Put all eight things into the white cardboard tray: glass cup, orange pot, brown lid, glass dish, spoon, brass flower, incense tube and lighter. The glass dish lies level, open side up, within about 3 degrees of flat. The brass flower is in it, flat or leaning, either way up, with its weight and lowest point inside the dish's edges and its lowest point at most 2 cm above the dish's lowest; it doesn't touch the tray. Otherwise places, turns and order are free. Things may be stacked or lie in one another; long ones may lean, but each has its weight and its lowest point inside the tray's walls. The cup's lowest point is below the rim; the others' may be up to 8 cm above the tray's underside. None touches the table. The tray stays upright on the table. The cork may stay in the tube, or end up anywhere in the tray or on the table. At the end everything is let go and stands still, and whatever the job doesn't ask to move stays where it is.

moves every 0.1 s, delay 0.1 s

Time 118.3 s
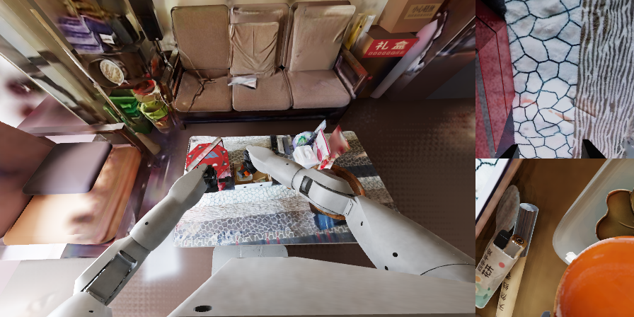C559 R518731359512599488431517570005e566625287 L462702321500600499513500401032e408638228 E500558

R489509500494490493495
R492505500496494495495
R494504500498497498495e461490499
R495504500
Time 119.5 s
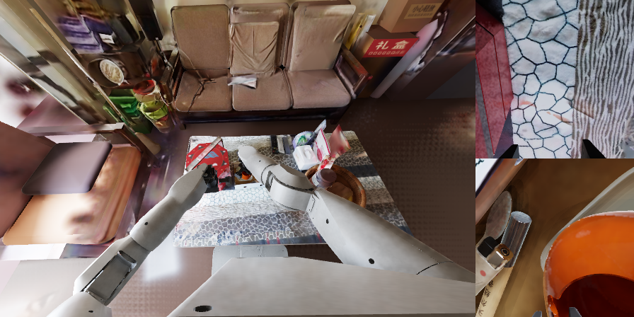C559 R515732360519597485427524563016e538617285 L463700320500600499511499401032e407637228 E500558

R500506498499500499510
R499506498499500500514
R498504498499500500510
R499505497500500499505
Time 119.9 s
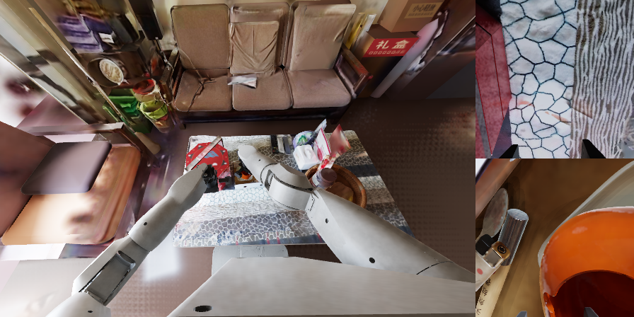C559 R516732359519597484427525564030e537616285 L463699320500600499511499401032e407636228 E500558

R500504497
R500503498
R500503498
R501503498
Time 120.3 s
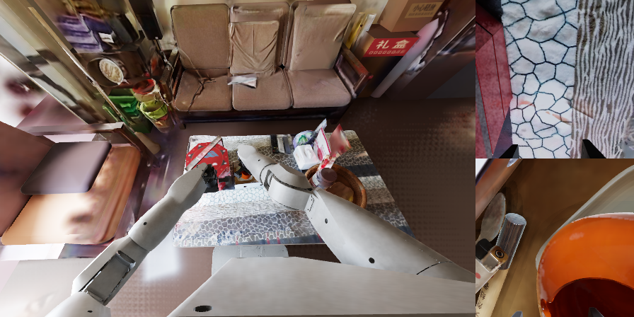C559 R516732359519597484427525564032e536616285 L463698320500600499511499401032e407636228 E500558

R501503498
R500502499
R500502499
R500502500
R500502500
hold
Re505503500
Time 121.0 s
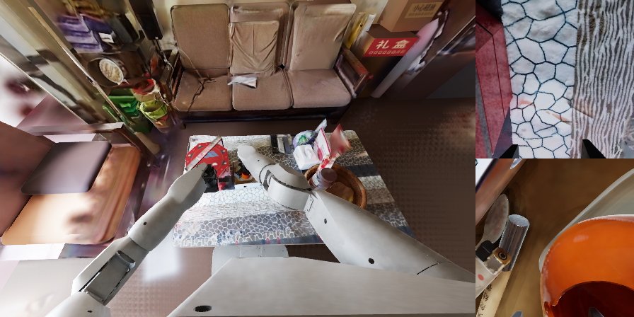C559 R516732358520597484428526564032e536616285 L463698320500600499511499401032e407636228 E500558

Re505503500
Re505503500
R500502500e505503500
Re505503500
hold
R501499503
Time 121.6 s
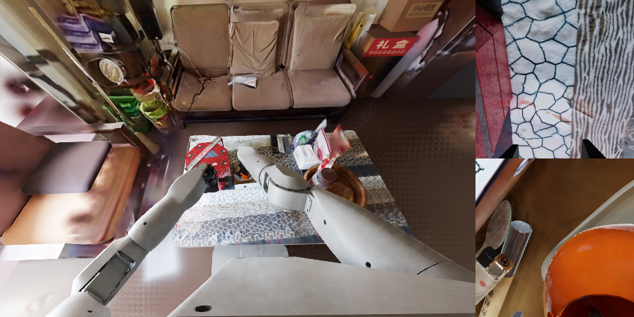C559 R516732358520597484427526563032e536616285 L463698320500600499511499401032e407636228 E500558

hold
R500502500e504502500
R497502499e507503501
Re507502502
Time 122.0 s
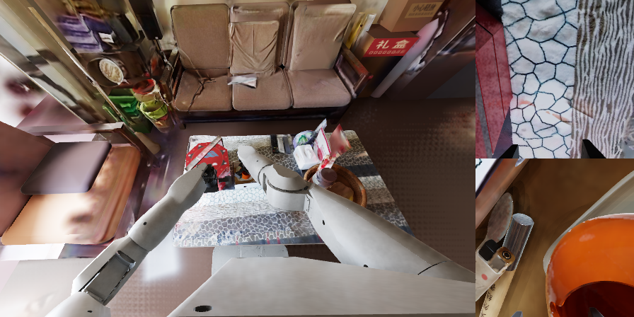C559 R516733358520597483428526564032e536616285 L463698320500600499511499401032e407636228 E500558

R500500503e505500503
R501499504e504499503
R502501502
R502503500
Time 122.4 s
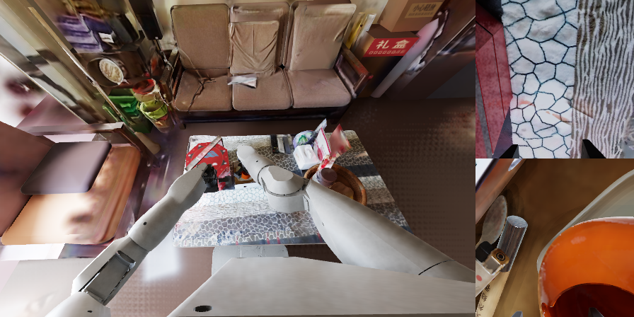C559 R515732359520597484427525564032e536617285 L463698320500600499511499401032e407636228 E500558

R501503499
R500502499
hold
R501502500
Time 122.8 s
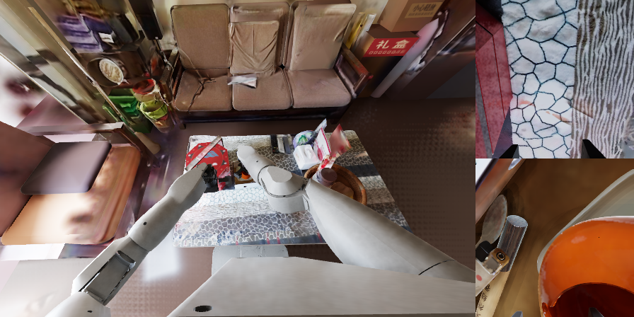C559 R516732359520597484428525564032e537617285 L463698320500600499511499401032e407636228 E500558

R498503499e503499503
R499503499
R503502500
R504502501
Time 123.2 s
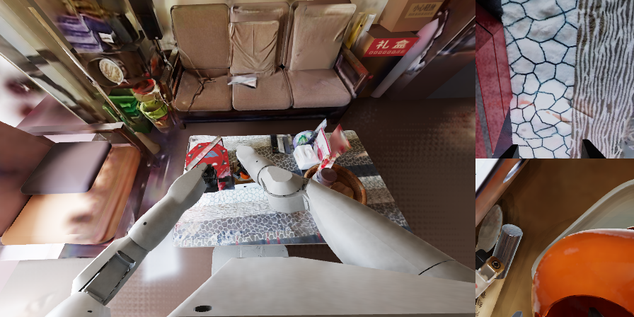C559 R515732358520597484427525564032e537617285 L463698320500600499511499401032e407636228 E500558

hold
R498502499
hold
R499502499
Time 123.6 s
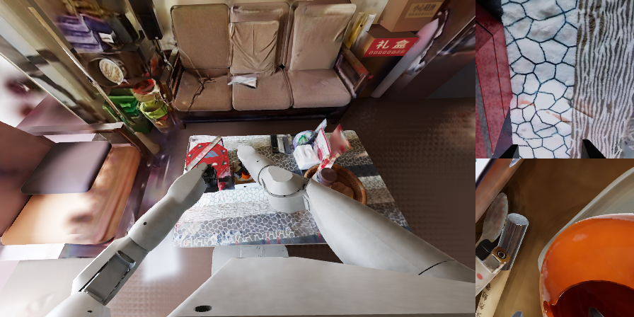C559 R516732359520597484427525564032e537617285 L463698320500600499511499401032e407636228 E500558

hold
hold
hold
hold
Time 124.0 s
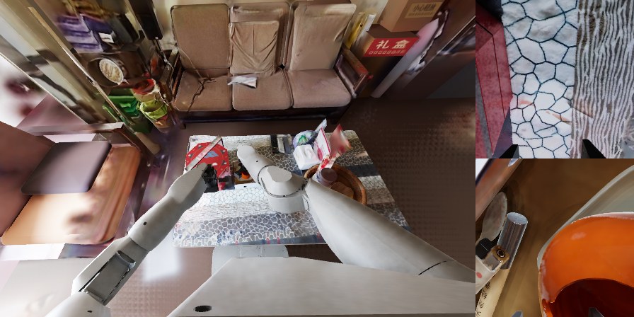C559 R516732359520597484427525564032e536616284 L463698320500600499511499401032e407636228 E500558

R500496501
R499491502
R492483502
R487479500
R493466502
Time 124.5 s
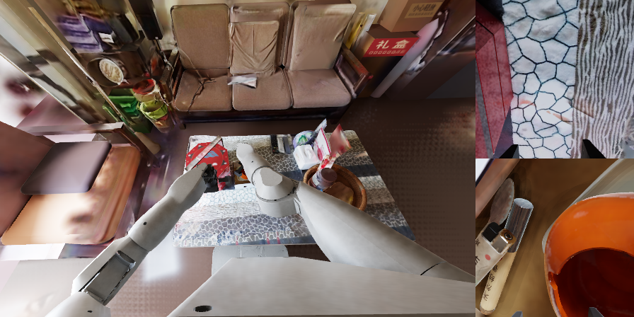C559 R514727359520597484427526563032e528613282 L462698321499600500512500401032e407634228 E500558

R498456505497500499500e495458510 L503497498
R500464505501500500500e495460506 L503497498
R501478504e498474503 L501499499
R500490500 L500502498
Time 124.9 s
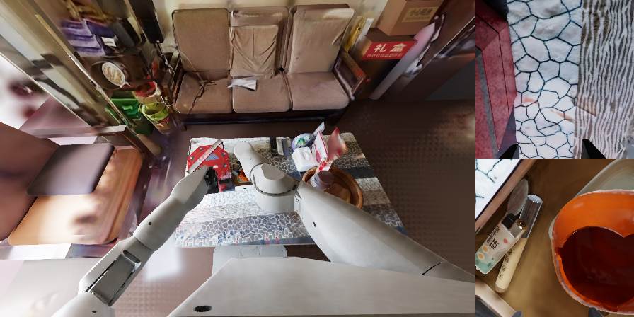C559 R513723361520597485427526563032e526611282 L462704320500600500512500401032e409636227 E500558

R502498496 L500503499
R502500497 L500506499
R502500499 L501505500
L501503500
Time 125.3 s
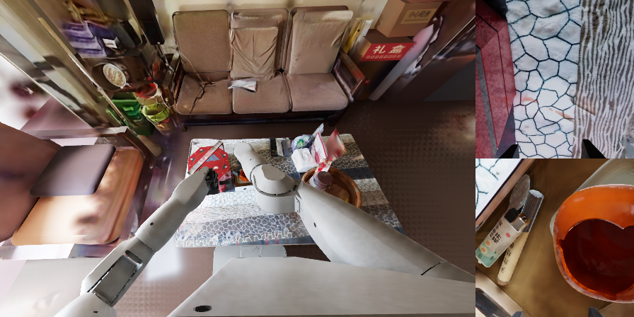C559 R516724359521597484427526563032e529610281 L465706319500600499511499401032e413636226 E500558

hold
hold
hold
hold
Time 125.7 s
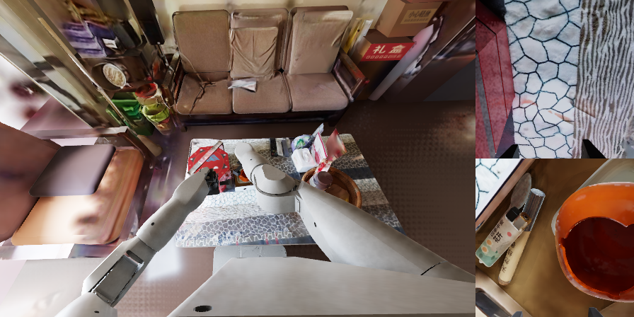C559 R517724359521597484427526564032e530611282 L465707319500600499511499401032e413636226 E500558

R499498500
R500498500 L500498500
L500498500
hold
L500498500
Re502498501 L500498500
R500499500e508499503 L499498500
R500500500499500500500e516500507 L500498500
Re525500511 L500498500
R503498502499499499500e532501513 L499498500
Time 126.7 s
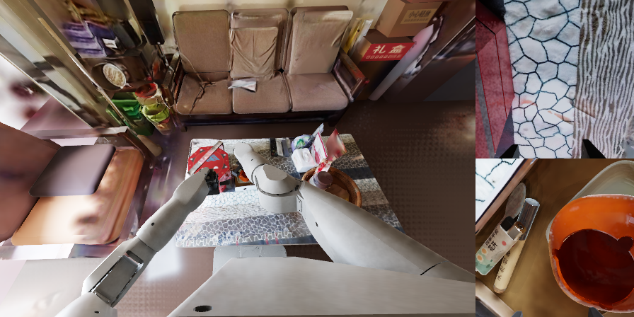C559 R515725358519597483427525563032e532611282 L465707319500600499511499401032e413636226 E500558

R504494502e538499516 L499498501
R502490504e542498517
R501486503e552498518 L500498500
R490485497e575499526 L500498500
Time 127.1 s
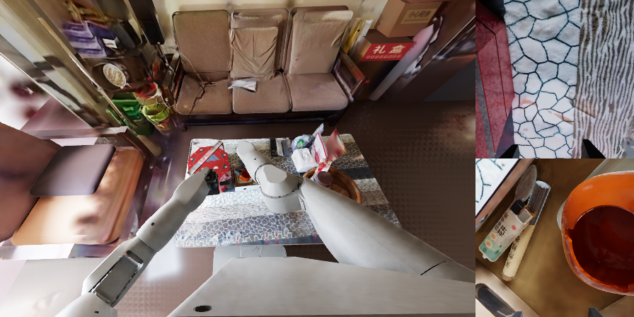C559 R518724360522596483428527563032e537612284 L465707319500600499511499401032e413636226 E500558

R493481499e587500527 L500498500
R511472510503501501500e584500523
R515469514504502501500e572499518
R511472513504501501500e553497512
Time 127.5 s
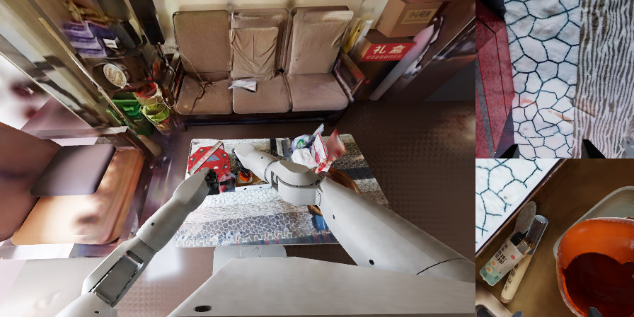C559 R514723356521596481427528562032e549613288 L465707319500600499511500401032e413636226 E500558

R506481507e530497507
R503494501
R498500496
R497502494
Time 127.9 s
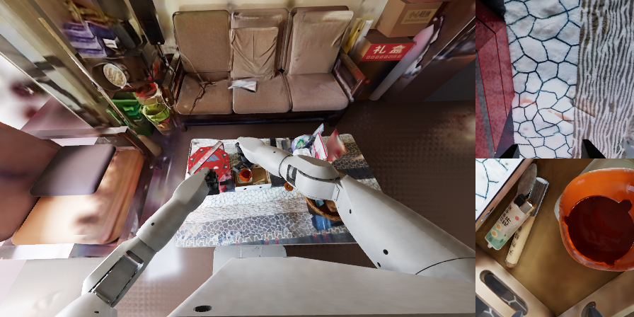C559 R517716361519597485427525564032e562612291 L465707319500600499511499401032e413636226 E500558

R499502495
R500501496
R499500497
hold
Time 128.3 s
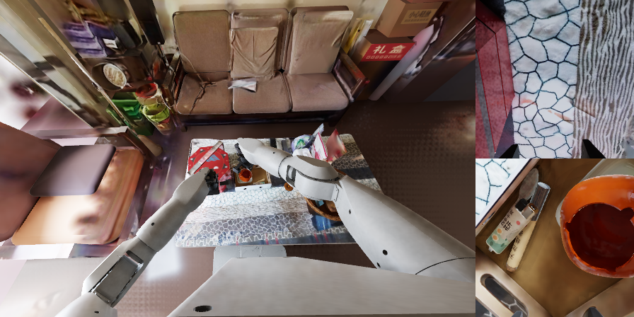C559 R517717360520597484427525563032e562612291 L465707319500600499511499401032e413636226 E500558

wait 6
R511497491501500501500
R523495481
R537495476501501502500e573505494
R541499482e559504492
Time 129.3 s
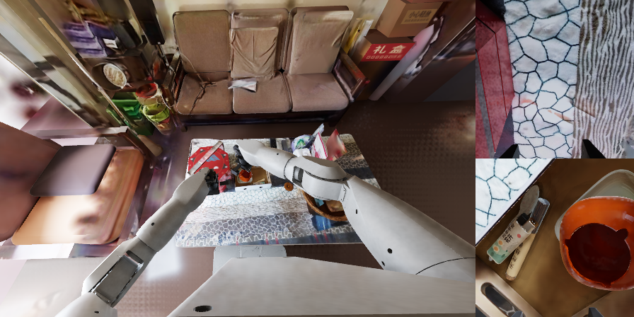C559 R517715354517597485425523562032e573613291 L465707319500600499511499401032e413636226 E500558

R541498480501502501500e558503489
R536496478502500501500 Le506503495
R534495476502500502500 Le507504495
R524497484 L503500499
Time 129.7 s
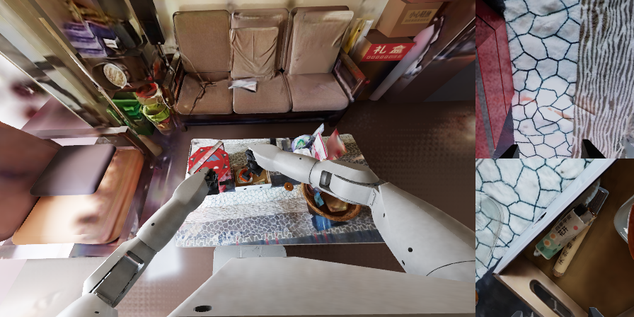C559 R531713346516598487426521564032e594614287 L464706320499600500512500401032e414637226 E500558

R526498484 L517503497501504500500
R528496482502500501500 L529505498503508501500
R529494477502500503500 L539506499503510500500
R527498485 L529501503502507499500
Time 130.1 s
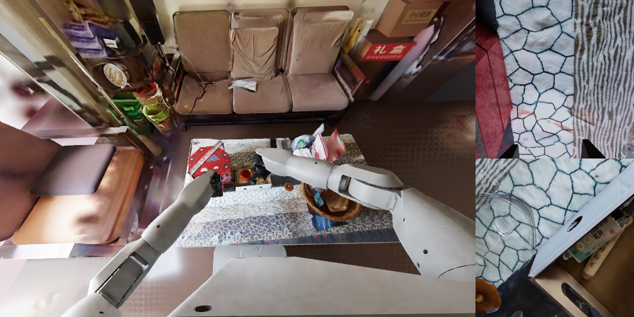C559 R538711338513599488425517564032e607613283 L475710316499600500502500400032e417638226 E500558

R531499485501501500500 L526500506503506499500
R528496481502500501500 L527502506504508500500
R528494477502500502500 L534505503504510500500
R525497484 L530502501502507499500
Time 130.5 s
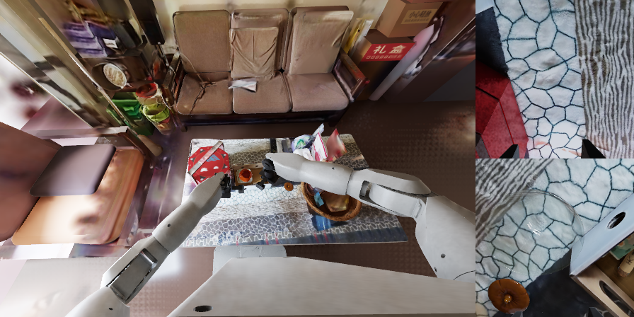C559 R548709331511599490425514564032e620611277 L485712317500600504491504400032e423640228 E500558

R529499484501501500500 L528501503502506500500
R529497482502500501500 L529502505503508500500
R529494476502499503500 L534504505504510500500
R525497483 L528502502502507499500
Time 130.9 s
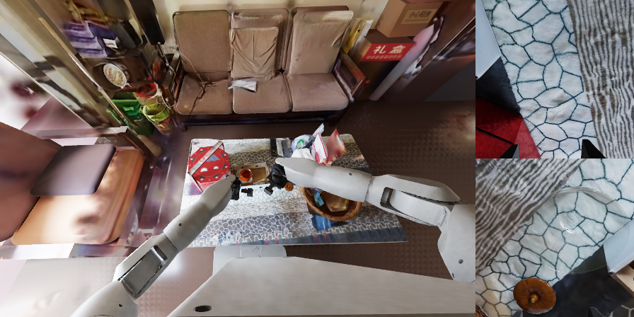C559 R556709325509599492425512565032e630608272 L495714317500600507482507402032e428642230 E500558

R529498483501501500500 L528501502502506499500
R528497481502501501500 L530503504503508499500
R529495476502500502500 L534504505504509499500
R527498483 L529501502502507499500
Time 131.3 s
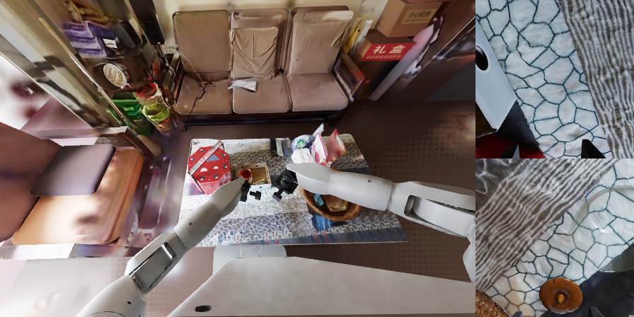C559 R566707317506600494424509565032e641604264 L508717317503600510470510405032e435644232 E500558

R528498484501501500500 L529501502502507499500
R527496482502500502500 L531503505503508499500
R530495476502500502500 L535505505504509499500
R528498482 L528502503502507499500
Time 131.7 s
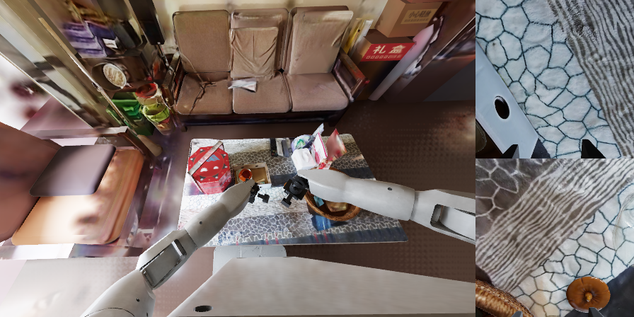C559 R574706311504600496424506565032e649600257 L518720316505599512461512409032e440645235 E500558

R528498483501500500500 L529502502502507499500
R525497481502500502500 L532504504503508499500
R527496477502500502500e521485471 L533505505503509499500
R528498481 L528502502502507499500
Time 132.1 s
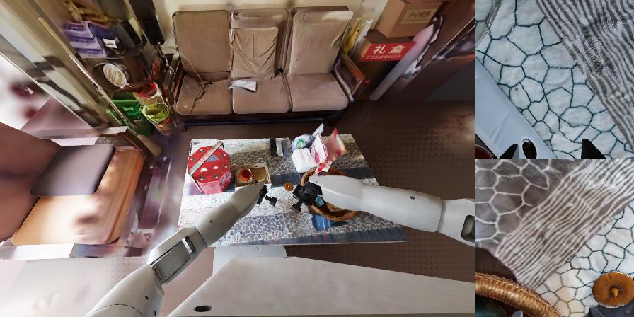C559 R585705302502600498424503565032e657594248 L531723316508599513450515415032e448645237 E500558

R523502482500500500500 L523502504502505499500
R516501488 L519504505502505499500
R513500489501499502500 L516505505502505500500
R513500492 L514503504502504500500
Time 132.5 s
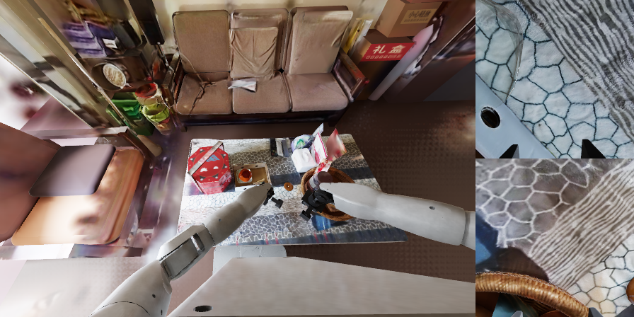C559 R592706297501600499424502565032e662591242 L539726316510598515444518419032e454645239 E500558

R514500492 L514500504501503499500
R511500494 L511499504501502499500
R507500495501500501500 L509500504501502500500
R506500495 L508500503501503500500
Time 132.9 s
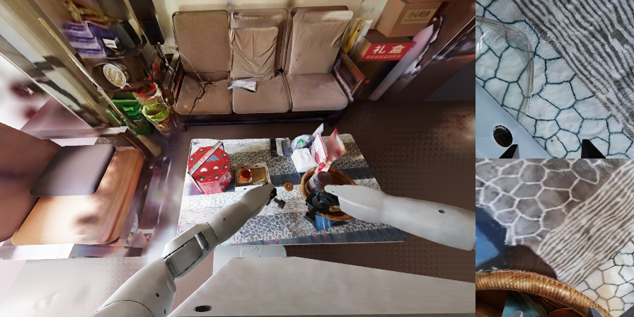C559 R596706295501600499425501566032e664589239 L543727316511598515442519421032e456645240 E500558

R508500494 L509499503501503499500
R508500495 L509499504
R505500497 L506499504
R503500498 L504497503
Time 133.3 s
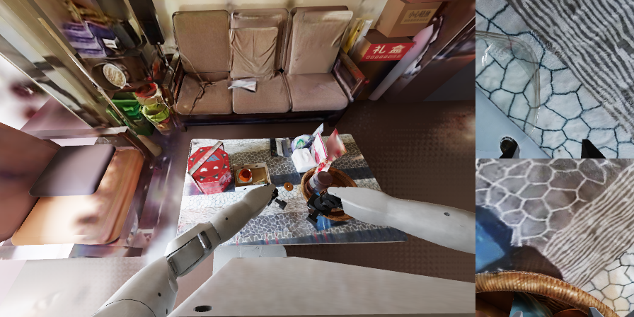C559 R598706293501600500425501566032e665587238 L545729316512598515440519422032e458645241 E500558

L503497502
L502497503
L502497503
L502497503
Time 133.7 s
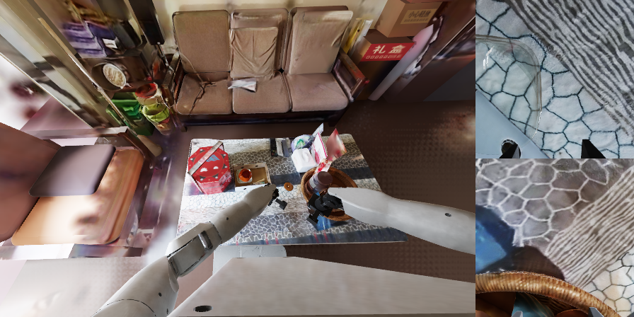C559 R598706293501600500425501566032e665587237 L546728316512598515440519423032e459645241 E500558

L501497502
L500498501
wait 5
L502510503
L504519505
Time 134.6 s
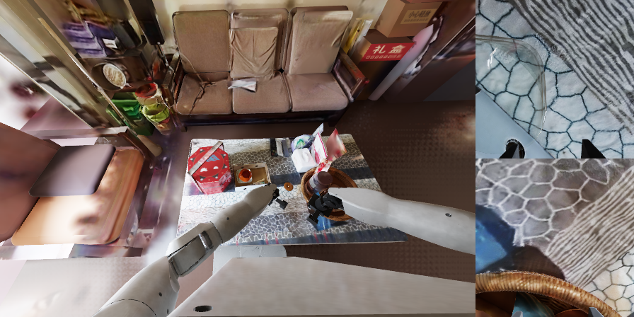C559 R599706293501600500425501566032e665587237 L546729317512598516439520423032e460645241 E500558

L505520504
L505510503
L504508503
L504508504
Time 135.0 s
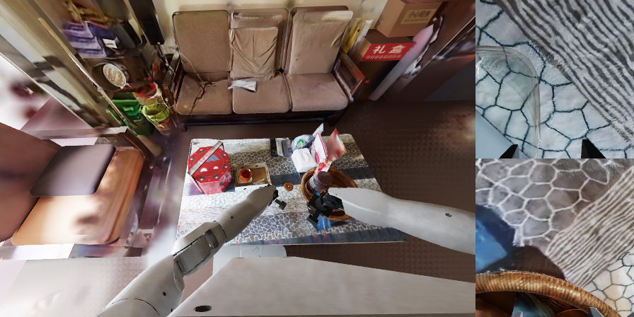C559 R599706293501600500425501566032e665587237 L547736318512598515439519423032e464645242 E500558

L504508503
L503505502
L503504502
L503504502
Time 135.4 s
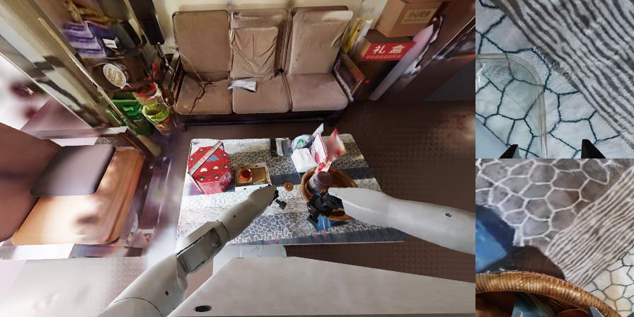C559 R599706293501600500425501566033e665587237 L548739319512598516439520423032e467645243 E500558

L502504502
L503504502
L503504502
L503502502501501500468
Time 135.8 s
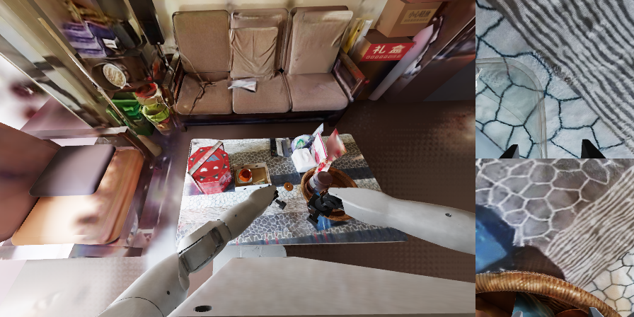C559 R599706293501600500425501566033e665587237 L548742319512598516439520423032e468645243 E500558

L502499501501501500468
L501498502500500500484
L500499501500500500495
L501499501500500500495
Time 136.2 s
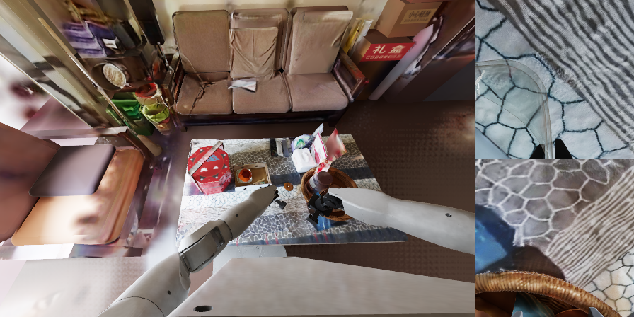C559 R599706293501600500425501566033e665587237 L548742320512598516439520423006e468645244 E500558

L501498501500500500495
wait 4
L500492500
L500486500
L500474501
L497466500
L494457503501497500495
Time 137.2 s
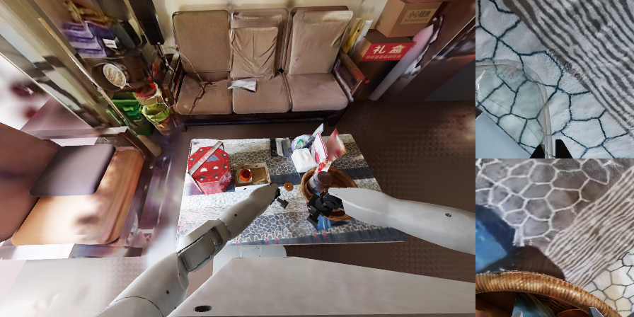C559 R599706293501600500425501566033e665587237 L550732320512598515439519423006e466644244 E500558

L493452506501494500495
L491465519501494499495
L488480530501494499495
L484488533500495500495
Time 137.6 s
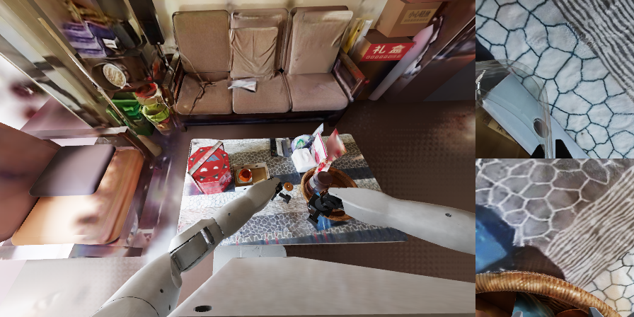C559 R599706293501600500425501566033e665587237 L547719325512598517445520419006e461644246 E500558

L485492534500495500495
L486496535500495500495
L487498536501495500495
L488497537501495500495
